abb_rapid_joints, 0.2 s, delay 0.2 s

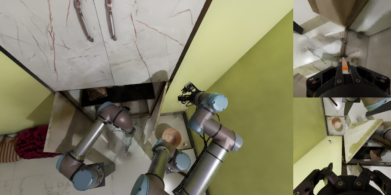R joints 46 -126 110 -95 -70 -41, 380 -366 613, 49 1 -87, -2 100 0, 87. L joints 48 -7 93 -180 -75 35, 552 78 -232, 22 13 -97, 95 22 24, 20. Camera 75 6 1399, 38 -14 -92, -16 -98 9
T_ROB_R: MoveAbsJ [45.7,-126.1,110.3,-95.5,-70.0,-41.0], vmax, fine, tool0;
T_ROB_R: g_MoveTo 87.4;
T_ROB_L: MoveAbsJ [47.7,-6.9,93.3,-180.3,-75.4,35.5], vmax, fine, tool0;
T_ROB_L: g_MoveTo 19.8;

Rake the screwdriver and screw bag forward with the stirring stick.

T_ROB_R: g_MoveTo 87.5;
T_ROB_L: MoveAbsJ [48.4,-6.9,94.2,-181.6,-75.5,37.2], vmax, fine, tool0;
T_ROB_L: g_MoveTo 0.1;
